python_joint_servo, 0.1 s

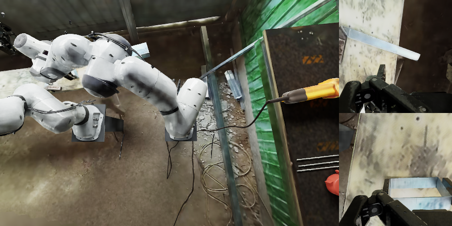R joints 65 53 4 -75 -4 127 132, 280 400 22, 0 0 -100, 90 43 0, 76. L joints -39 -26 77 -139 33 127 88, 362 589 185, 0 1 -100, 96 27 0, 88. Camera -96 -218 946, 12 0 -99, 0 -100 0
right.servo_j([1.127, 0.930, 0.077, -1.301, -0.068, 2.220, 2.301])
right.gripper.move(0.076)
left.servo_j([-0.673, -0.448, 1.340, -2.419, 0.572, 2.216, 1.529])
left.gripper.move(0.088)

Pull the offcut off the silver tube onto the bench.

right.servo_j([1.131, 0.945, 0.072, -1.280, -0.068, 2.207, 2.309])
right.gripper.move(0.088)
left.servo_j([-0.673, -0.448, 1.341, -2.418, 0.572, 2.216, 1.530])
